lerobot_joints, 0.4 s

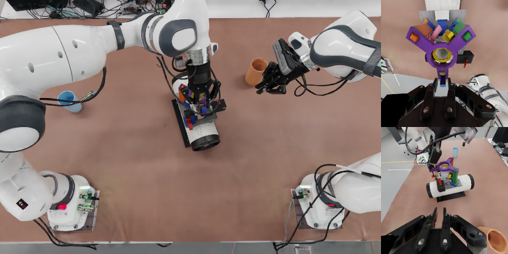R joints 29 -26 -5 -149 42 125 -93, 338 -243 304, -11 58 -81, 99 10 -7, 17. L joints -44 19 -13 -92 -24 100 -65, 263 -32 311, -47 -12 -87, 28 -96 -2, 29. Camera -87 14 1038, 35 0 -94, -1 -100 0
{"right_j1.pos": 28.7, "right_j2.pos": -26.2, "right_j3.pos": -5.0, "right_j4.pos": -148.7, "right_j5.pos": 42.2, "right_j6.pos": 124.6, "right_j7.pos": -93.4, "right_grip.pos": 20, "left_j1.pos": -43.6, "left_j2.pos": 19.4, "left_j3.pos": -13.1, "left_j4.pos": -91.9, "left_j5.pos": -24.2, "left_j6.pos": 100.1, "left_j7.pos": -65.2, "left_grip.pos": 35}

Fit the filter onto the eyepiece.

{"right_j1.pos": 23.3, "right_j2.pos": -27.7, "right_j3.pos": -6.7, "right_j4.pos": -151.4, "right_j5.pos": 37.6, "right_j6.pos": 125.7, "right_j7.pos": -89.0, "right_grip.pos": 20, "left_j1.pos": -43.4, "left_j2.pos": 19.5, "left_j3.pos": -13.0, "left_j4.pos": -90.8, "left_j5.pos": -24.1, "left_j6.pos": 99.0, "left_j7.pos": -65.3, "left_grip.pos": 35}
